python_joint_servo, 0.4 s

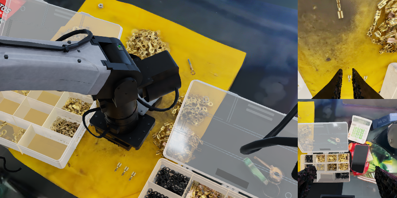R joints -14 78 99 -83 -7 -13, 281 -276 306, 47 1 -88, 1 -100 0, 94. L joints -32 106 71 -54 0 -33, 283 58 38, 1 0 -100, 1 -100 0, 18. Camera 18 -161 739, 45 28 -85, 52 -86 -1
right.servo_j([-0.241, 1.357, 1.725, -1.454, -0.117, -0.229])
right.gripper.move(0.094)
left.servo_j([-0.553, 1.857, 1.246, -0.948, -0.004, -0.572])
left.gripper.move(0.018)

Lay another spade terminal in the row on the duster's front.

left.servo_j([-0.427, 2.067, 1.573, -1.081, -0.004, -0.398])
left.gripper.move(0.019)
